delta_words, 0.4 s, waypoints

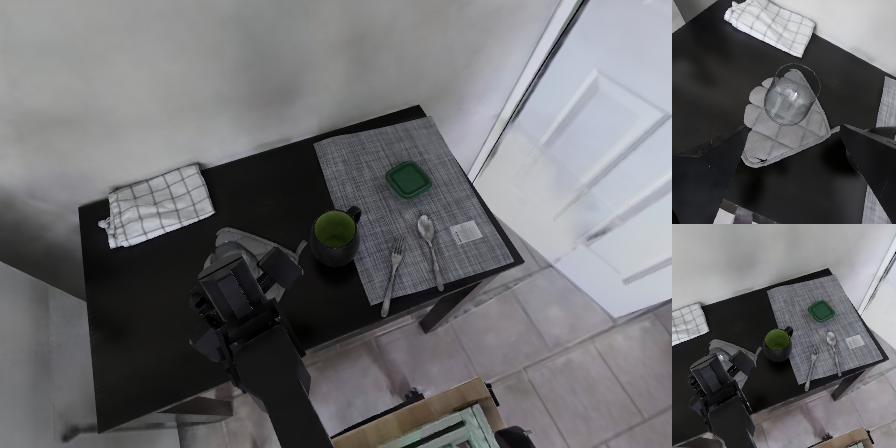R -158 614 198, -35 74 58, 68 -22 70, 86. Camera 768, 0 89 46, 100 0 0

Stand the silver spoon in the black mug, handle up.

R right 26 up 18 near 42 tipaway 1 ccw 8 tipright 7 open 1
